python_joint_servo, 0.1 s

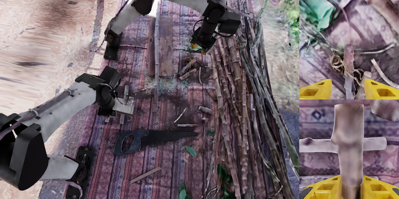R joints 73 95 60 -55 6 72, 95 -65 63, 9 -2 -100, 1 -100 2, 18. L joints -8 132 124 -79 -4 -59, 457 280 106, 6 7 -100, 78 -62 0, 36. Camera 274 -247 729, -4 35 -93, 99 12 0
right.servo_j([1.273, 1.663, 1.053, -0.957, 0.096, 1.264])
right.gripper.move(0.018)
left.servo_j([-0.132, 2.307, 2.157, -1.380, -0.074, -1.034])
left.gripper.move(0.036)

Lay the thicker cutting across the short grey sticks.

right.servo_j([1.273, 1.663, 1.053, -0.957, 0.097, 1.264])
right.gripper.move(0.001)
left.servo_j([-0.132, 2.302, 2.141, -1.369, -0.073, -1.031])
left.gripper.move(0.037)
